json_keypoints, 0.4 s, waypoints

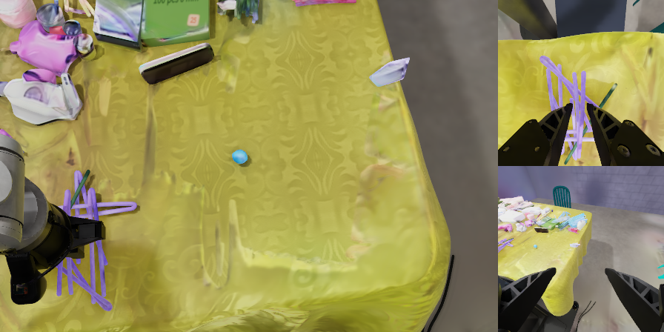R 253 -413 270, 75 30 -60, 37 -93 0, 82. L 311 232 26, 0 0 -100, 2 100 0, 24. Camera 104 12 792, 36 -4 -93, -12 -99 0
{"right": {"points": [163.3, -448.2, 341.4, 233.9, -364.9, 270.0, 271.7, -460.1, 269.8]}, "left": {"points": [310.8, 231.9, 146.3, 311.6, 254.1, 26.4, 310.6, 210.1, 26.3]}}

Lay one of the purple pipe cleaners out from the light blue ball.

{"left": {"points": [310.5, 231.7, 145.6, 311.1, 244.2, 25.6, 310.5, 219.7, 25.6]}}
